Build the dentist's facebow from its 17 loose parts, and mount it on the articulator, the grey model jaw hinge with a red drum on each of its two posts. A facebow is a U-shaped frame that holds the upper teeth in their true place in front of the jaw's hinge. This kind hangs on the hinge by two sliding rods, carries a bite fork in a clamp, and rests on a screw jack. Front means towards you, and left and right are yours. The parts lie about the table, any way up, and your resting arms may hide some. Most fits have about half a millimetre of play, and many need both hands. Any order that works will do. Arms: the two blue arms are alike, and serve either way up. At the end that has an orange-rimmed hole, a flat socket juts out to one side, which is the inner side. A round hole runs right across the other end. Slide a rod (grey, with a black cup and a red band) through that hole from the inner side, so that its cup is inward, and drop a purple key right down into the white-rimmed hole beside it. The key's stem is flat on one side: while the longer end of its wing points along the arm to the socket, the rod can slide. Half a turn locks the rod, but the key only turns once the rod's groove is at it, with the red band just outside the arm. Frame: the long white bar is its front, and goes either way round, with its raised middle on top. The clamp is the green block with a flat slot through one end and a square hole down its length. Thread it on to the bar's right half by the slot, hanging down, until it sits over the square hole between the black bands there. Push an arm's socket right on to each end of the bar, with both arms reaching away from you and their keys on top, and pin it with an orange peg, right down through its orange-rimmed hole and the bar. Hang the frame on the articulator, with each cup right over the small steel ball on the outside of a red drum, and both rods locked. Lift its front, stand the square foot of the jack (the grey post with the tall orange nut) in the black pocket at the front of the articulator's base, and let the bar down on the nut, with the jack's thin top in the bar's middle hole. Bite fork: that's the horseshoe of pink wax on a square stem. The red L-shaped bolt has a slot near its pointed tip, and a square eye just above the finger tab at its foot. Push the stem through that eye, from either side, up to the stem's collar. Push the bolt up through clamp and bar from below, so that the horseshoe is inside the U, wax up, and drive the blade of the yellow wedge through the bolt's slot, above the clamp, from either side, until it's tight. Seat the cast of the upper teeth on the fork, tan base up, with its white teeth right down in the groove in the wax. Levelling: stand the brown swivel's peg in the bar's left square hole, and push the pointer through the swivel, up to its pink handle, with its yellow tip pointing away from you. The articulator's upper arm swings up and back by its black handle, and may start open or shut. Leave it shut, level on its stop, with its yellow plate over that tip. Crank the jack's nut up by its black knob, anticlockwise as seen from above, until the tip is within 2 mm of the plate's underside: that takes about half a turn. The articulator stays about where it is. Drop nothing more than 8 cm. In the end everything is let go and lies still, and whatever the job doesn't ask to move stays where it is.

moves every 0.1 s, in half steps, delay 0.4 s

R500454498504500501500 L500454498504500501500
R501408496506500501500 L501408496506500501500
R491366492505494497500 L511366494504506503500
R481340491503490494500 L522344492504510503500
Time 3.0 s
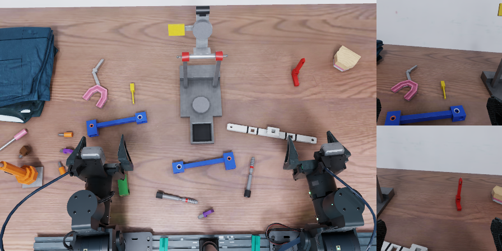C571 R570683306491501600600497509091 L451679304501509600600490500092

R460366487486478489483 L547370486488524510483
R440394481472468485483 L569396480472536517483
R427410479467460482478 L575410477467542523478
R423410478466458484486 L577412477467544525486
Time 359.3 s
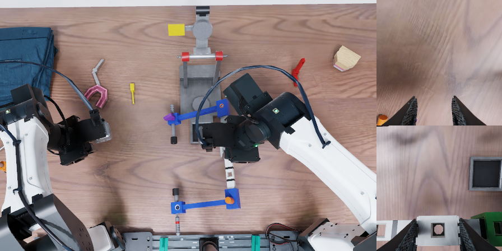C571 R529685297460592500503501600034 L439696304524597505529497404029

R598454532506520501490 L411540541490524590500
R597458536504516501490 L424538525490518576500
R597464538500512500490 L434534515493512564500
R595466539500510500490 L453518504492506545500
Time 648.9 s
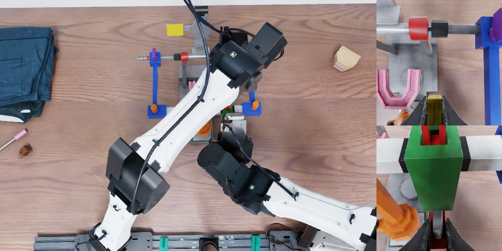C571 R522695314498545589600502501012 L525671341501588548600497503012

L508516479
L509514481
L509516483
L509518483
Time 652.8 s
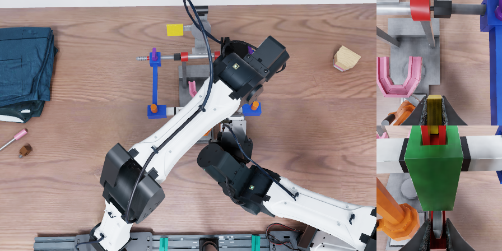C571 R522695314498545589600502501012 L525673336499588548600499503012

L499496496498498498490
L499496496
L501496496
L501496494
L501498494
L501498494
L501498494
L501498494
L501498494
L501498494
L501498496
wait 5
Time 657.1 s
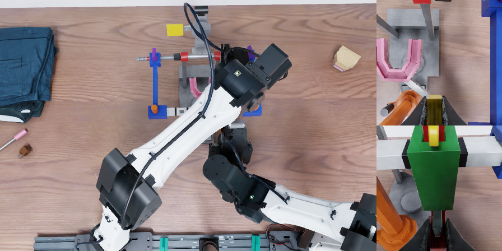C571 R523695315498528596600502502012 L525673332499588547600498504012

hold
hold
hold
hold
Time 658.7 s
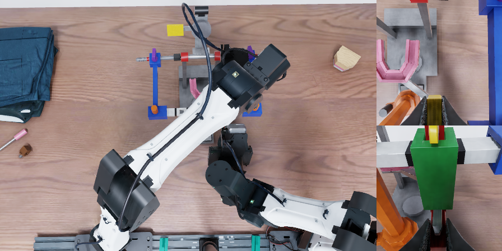C571 R522695314497518598600504502012 L525673331502589546600497503012

R519488506507510497490 L503524472498506510490
R520470514509512506490 L507532461490508510490
R518468515508514510490 L512538455484510507490
R519468518508514512490 L517544448481512507490
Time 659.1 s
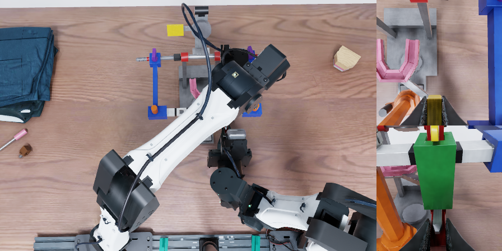C571 R523695315498510599600503502012 L525673331503588548600496502012

R519468518508514512490 L523548441477514506490
R519466518508514512490 L530550434473516503490
R519466518508514512490 L530548436473516503490
R519466518508514512490 L529548438475516504490
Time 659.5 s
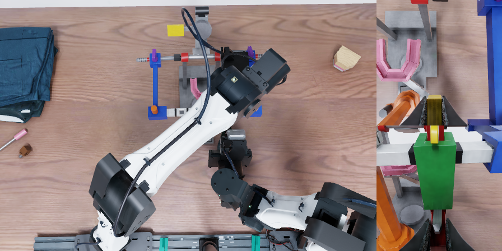C571 R523694315498510600600501502012 L525672330502587549600496502012

R519466518510514512490 L529548438475516504490
R519466518508514512490 L529548438475516504490
R516468515508512512490 L529550438473516503490
R516470515508512512490 L529550438473516503490
R516470515508512512490 L529550438473516503490
R516470515508512512490 L529550438473516503490
R516470515508512512490 L529550438473516503490
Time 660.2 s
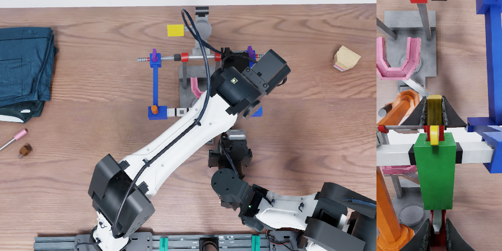C571 R523694315499509600600501501012 L526672330503587549600496501012

R516470515508512512490 L529550438473516503490
R516470515508512512490 L529550438473516503490
R514470515508512512490 L529550438473516503490
R514472515506512511490 L529552438473516503490
R514474513506512509490 L527552438473516505490
R512474512506512511490 L527552438473516505490
R512474512506510511490 L527552438473516505490
R512474512506510511490 L527552438473516505490
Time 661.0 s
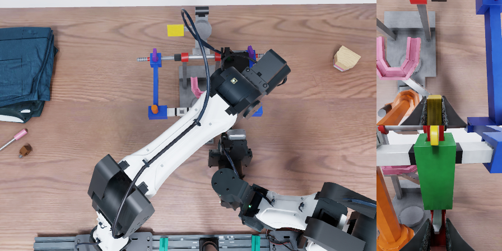C571 R523694315499509600600501501012 L526672330503587550600496501012

R512474512506510511490 L527552438473516505490
R512474512506510511490 L527552438473516505490
R512474512506510511490 L527552438473516505490
R512474512506510511490 L527552438473516505490
R512474512506510511490 L527554438473516505490
R512474512506510509490 L527554438473516505490
R500500500500500500490 L500500500500500500490
hold
L499504494
L499504494
L499504496
L500502498500500500490
L500500500
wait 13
R504486501503504505508 L499514492501502506508
R508472501507506507500 L499528484500502510500
R513466506508510512500 L500536478498504512500
R518466511508512512500 L505548470496506513500
R516468513508512512500 L508550469494506513500
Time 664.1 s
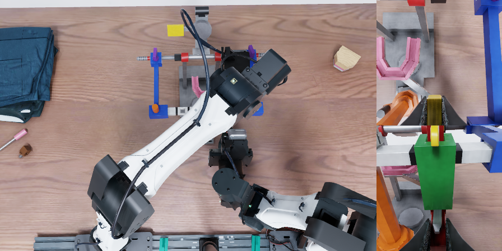C571 R523693315500508600600501500012 L526671330504586550600494501012

R516468513508512512500 L508550467494506513500
R516468513508512512500 L513556474482506511500
R516468515508512512500 L516564479472506511500
R523486510505512505500 L515552472480508511500
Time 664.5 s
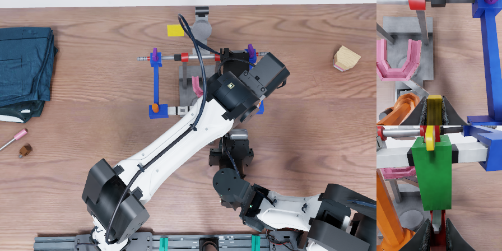C571 R524692315500508600600502500012 L526670330505584555600493501012

R527506507500512498500 L517542464488508508500
R523514506499508496500 L516550470484508507500
R519518506497504495500 L518558477478506508500
R519518506497504495500 L518558477478506508500
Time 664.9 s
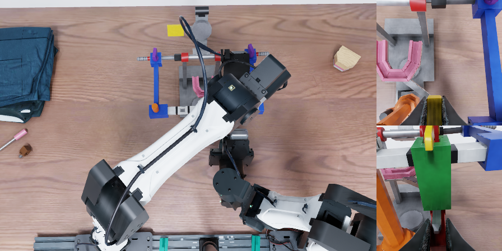C571 R524692315500507600600503499012 L526670330504584554600494501012

R519518506497504495500 L518556477479506506500
R519518506497504495500 L518556477479508506500
R519518506497504495500 L518558477479508506500
R519518506497504495500 L518556477479506506500
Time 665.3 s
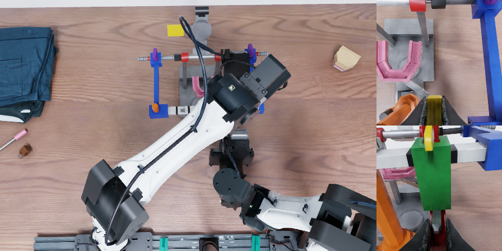C571 R524692315501507600600503499012 L526670330504584555600494501012

R519518506497504495500 L518556477479506506500
R519518506497504495500 L518556477479506506500
R519518506497504495500 L518556477481508507500
R519518506497504495500 L518556477481508507500
R519518506497504495500 L518556477481506507500
R514522501495502493500 L512548488486504508500
R507526495496498491500 L508540499492500509500
R507526493496498491500 L503538505494500509500
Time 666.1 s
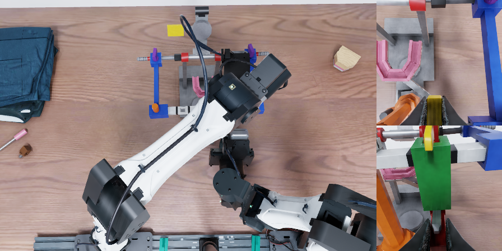C571 R524692315501507600600503499012 L526670330504584554600494501012

R507528493494498491500 L500536512496498511500
R507528493496498491500 L500536510496498511500
R507526493496498491500 L500536510496498509500
R500520498495498493500 L501518506497498506500
R494512501499498496500 L502502500498500500500
R494512501
R496512501
R496512501 L502504502
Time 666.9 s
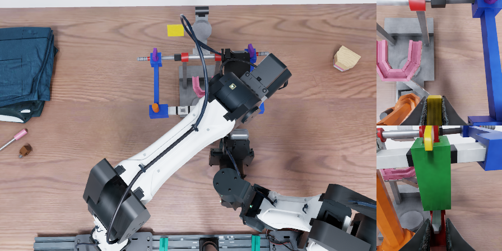C571 R524692315501507600600503499012 L526670330505584554600494501012

R496512501 L502504502
R496512501 L502504502
R496512501 L502504502
R496512501 L502504500
R496512501
R494512501
R496512501
R496512501 L502504502
R496514501497498495500
R496514501497498495500
R498506502500500502500 L512526492495504505500
R500498502502502511500 L522546482488506510500
R505500507502504511500 L522550478488508512500
R510504512502506511500 L525552474486510512500
R508506512502506511500 L525556472486510512500
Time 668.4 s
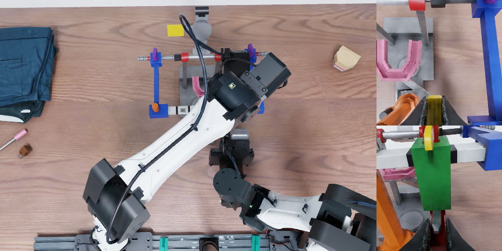C571 R524692315501507600600503499012 L526670330505584554600494501012

R508508510501506508500 L526558470486510512500
R508508510501506508500 L524558470486510510500
R508506510501504508500 L524558470484510509500
R508506510501504506500 L524558470484510509500
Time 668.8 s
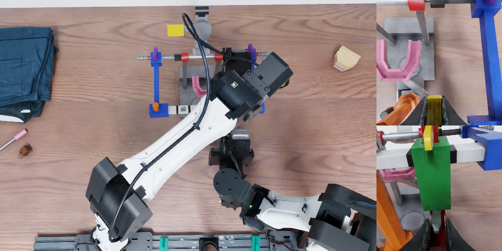C571 R524692315501506600600507499012 L526670330503584553600495501012

R508506510499504504500 L524558470484510509500
R508506510499504504500 L524558470484510509500
R508506510499504504500 L524558470484510509500
R503500505501502506500 L513552484488504510500
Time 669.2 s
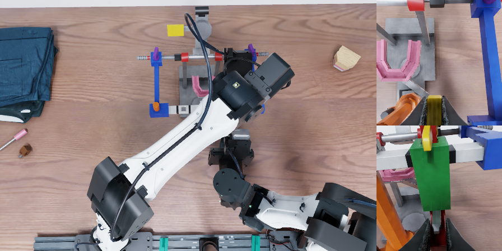C571 R524692315501506600600508498013 L527670330503584554600496501012

R496492499501498506500 L500546500492500509500
R503500494500498502500 L497544504494498509500
R508510491498498500500 L492540509496498509500
R508508491 L493540507496498509500
R508508491 L491542506494498511500
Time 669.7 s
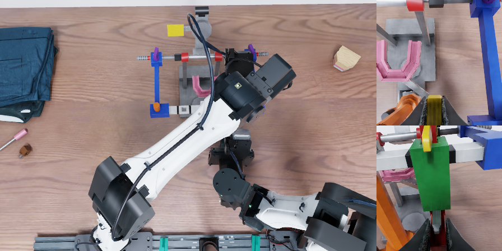C571 R524692315502507600600509498013 L527670330502584554600497501012

R508508491 L491540506494498511500
R507508493 L493540507496498509500
R501508496498498498500 L493522503497498504500
R494508499499498494500 L492506497498498500500
R494508499 L492506497
R496508499 L494506499
R496508499 L494506499
R496508499 L494506499
R496508499 L494506499
R494508499 L494506499
R496508499 L494506499
R496508499 L494506499
R496508499 L494506499
R494508499 L492508497
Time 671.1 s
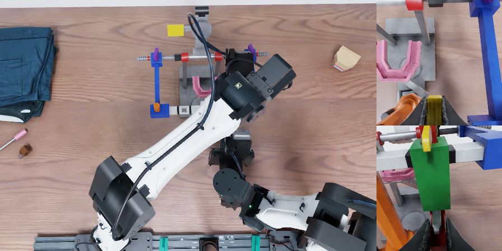C571 R524692315502507600600509498013 L527671330502584554600497501012

R496508499 L494506499
R496506499 L494506499
R496506499 L494506499
R494506499 L494506499
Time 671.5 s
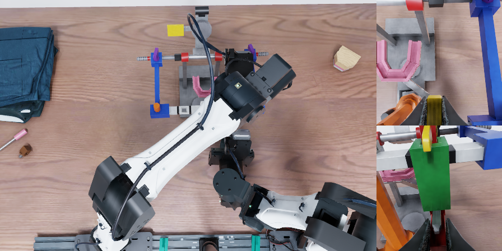C571 R524692315502507600600508498013 L527671330502584554600497501012

R492506499498498498490 L487518494495500503490
R490506498 L479530490493500507490
R490506498 L481528491493500507490
R492504501 L483524493494500509490
R494502501500498500517 L485524493494500509517
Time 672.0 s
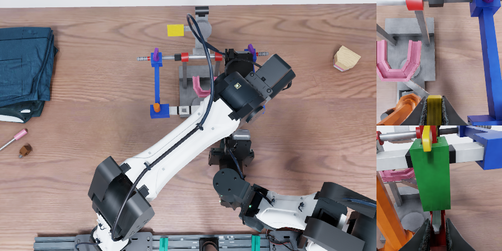C571 R524692315502507600600508498012 L527671330502584554600496501012

R494502501500498500517 L485524493494500509517
R494506501498498498512 L487520496495500507513
R493530495492492486500 L494496513506498503500
R491532494490490486500 L491494515507496505500
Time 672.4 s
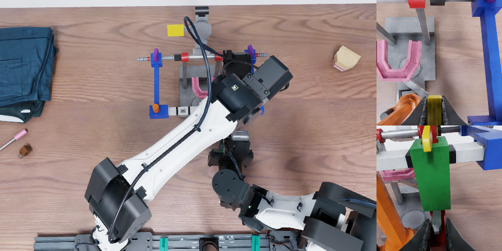C571 R523692315502506600600508498016 L526672329503584554600496501015

R491532494490488486500 L491494515507496505500
R489532494490488488500 L491494515507496505500
R489532492490488488500 L491494515507498505500
R489532494490488488500 L496482520510498502500
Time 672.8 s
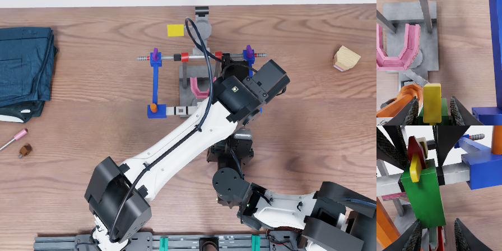C571 R524689316505503600599513494028 L525675327502587549600498500027

R489532494490488488500 L500470522513496498500
R489532494490488488500 L500470522513496498500
R489532494490488488500 L500470522513496498500
R489532494490488488500 L500472522512496500500
R489528494492488490500 L498472524512496500500
R489522494493488493500 L498472524512496500500
R489522494493488493500 L498472524514496501500
R489522494493488493500 L498472524514496501500
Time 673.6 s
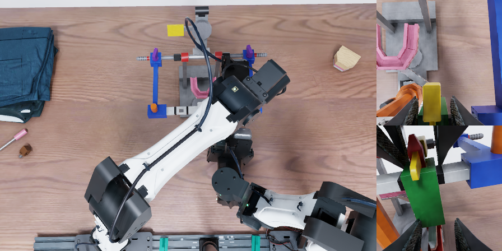C571 R524690316506504600599511494028 L526675327503588548600497500027

R489522494493488493500 L498472524512496500500
R489522494493488493500 L498472524512496500500
R491520494495490493500 L498472524514496501500
R497516495497494495500 L498472524514496501500
R501516494497496493500 L498472524514496501500
R503516494497498493500 L498472524514496501500
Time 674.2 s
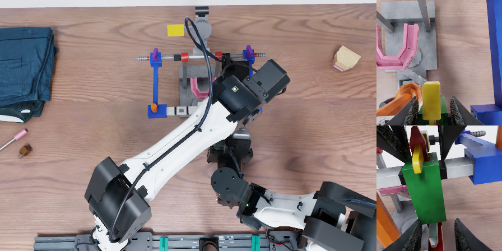C571 R523690316504505600599510496028 L526675326503588548600497499027

R503516494497498493500 L497472526514496501500
R505514495497498493500 L497472526514496501500
R505514495497500493500 L498472524514496501500
R505514495497500493500 L497472526514496501500
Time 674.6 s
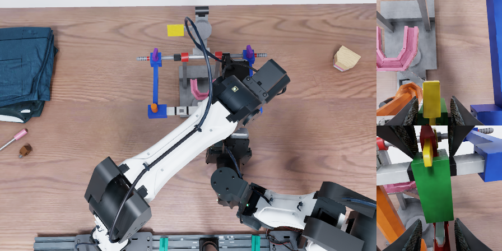C571 R522691316501506600599510498028 L526675326503588548600497499027

R505514495 L497472526514496501500
R505512495 L497472526514496501500
R505512495 L498474524514496501500
R505512495 L498472524514496501500
R505512495 L498474524514496501500
R505512495 L498474524514496501500
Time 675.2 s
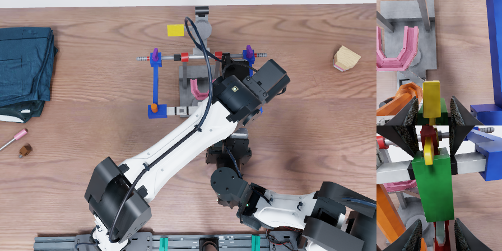C571 R522691316501506600600509498028 L526675326503588548600497499027

R505512495 L498474524514496501500
R503510494 L498474524514496501500
R503508496 L498474524514496501500
R502506498 L496478522512496502500
R502504500 L495484517508496503500
R502504500 L494494511506498503500
R502504500 L493504507
R502504498 L491508504
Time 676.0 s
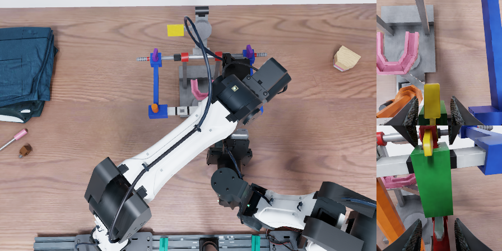C571 R523692315501507600600508498028 L526672328504586551600496500027

R502504498 L491508503
R502504498 L491508503
R502504500 L492510501
R502504500 L491510503
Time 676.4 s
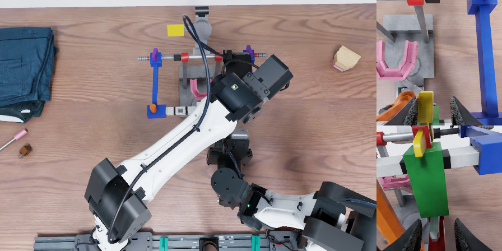C571 R523692315501507600600508498028 L527671329504585553600495500027

R502504500 L491510503
R502504500 L491510503
L492510501
R511502474500502500500 L495490485499498506500
R521498449502506502500 L496472467501498508500
R525490441501506506500 L493456458501496504500
R523476449504506513500 L493450458503494496500
R537476474501504516496 L462470452497484485500
R548482490497500518500 L435482444492474474500
R557488502488494522493 L413496428489462459500
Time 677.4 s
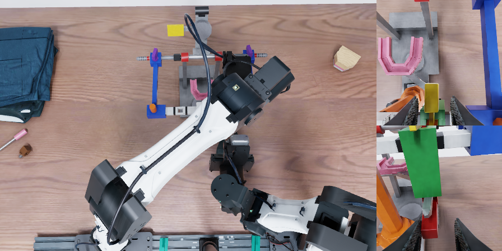C571 R525694309501509600600503499028 L526668325501585552600499500027

R553494510481486525495 L410508423485452447500
R541500511476478534494 L406528426478444439505
R526506513471470537500 L409538429478440433505
R507496516470464541494 L415550432474438428500
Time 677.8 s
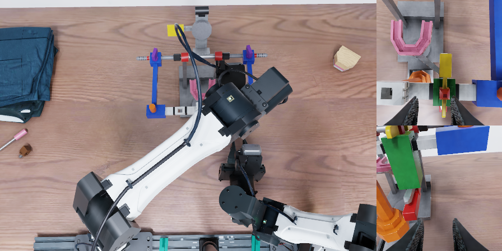C571 R533693306502512599600505498022 L519666317503586550599491508027

R491480519471458546495 L421556433473438426500
R477480516472452544494 L428564438471440424500
R469474517474448542500 L433570441471444422500
R461478513472446544500 L442578449469448421500
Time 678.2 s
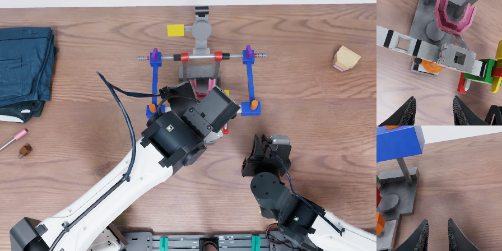C571 R545693308495527596598518500014 L502670308517586548585462537032

R459484511468444543500 L449582454470450419500
R455488512465440547500 L469584468473458424500
R453490512463436550500 L484584477475466426500
R447488511464436554492 L504574489476480443500
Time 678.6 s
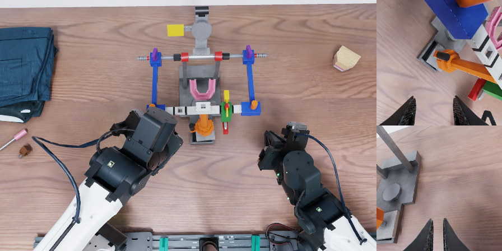C571 R549696311478542588593537506008 L486679302533579551547439564032

R445482512465436557492 L516564491477488457500
R440480516469438557500 L522540490483498472500
R442480520472444556500 L513528482483498483500
R427486519474446556500 L507518483488500488500
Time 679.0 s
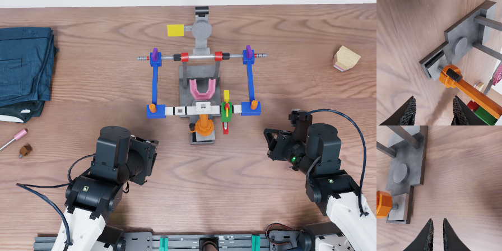C571 R548702312452558565580559507000 L478692302545569556507434575032

R415490521476448555500 L504516487492500490500
R407494522479456551500 L502516486491500492500
R396496522481462547500 L502516486491500494500
R408490516487472538500 L502516486491500494500
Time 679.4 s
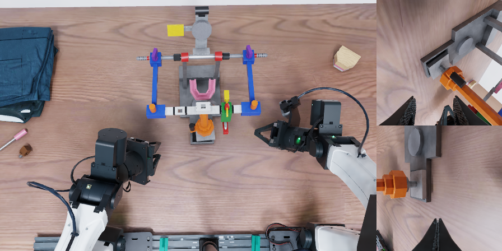C571 R542705313424556532560580502000 L481695303551567554500437578032

R422488514490482531500 L502516486491500494500
R452478510494490521500 L502516486493500495500
R470476509495494515500 L502516486493500495500
R484476509500496512500 L503498494499502496500
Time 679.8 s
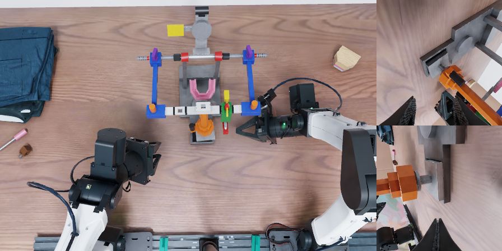C571 R529710315410543509543590498000 L481695303551566554500437578032

R486480508504494509500 L506480503505504495500
R486482508504494509500 L506480503505504495500
R486482510506494509500 L506482503505504495500
R486482510506494509500 L504484501505504497500
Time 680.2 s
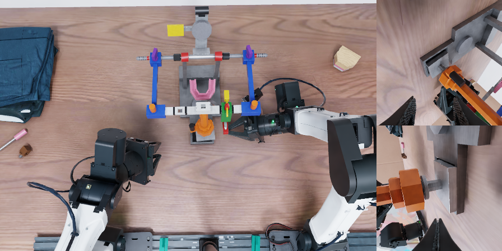C571 R525709315408538505538592496000 L481695303551566554499437578032

R486482510506494509500 L504484501505504497500
R486482510506494509500 L504484501505504497500
R486482510507494507500 L504484501505504497500
R486482510507494507500 L504484501505504497500
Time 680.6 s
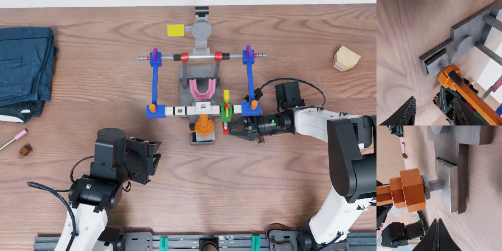C571 R525709315408538505538592496000 L481695303552566554500437577032

R486480510507494507500 L504488501
R488482510507494507500 L502492498
R488482508507494507500 L502492498
R488482510507494507500 L502492498
R488482510507496507500 L502492498
R488482510507496507500 L502492498
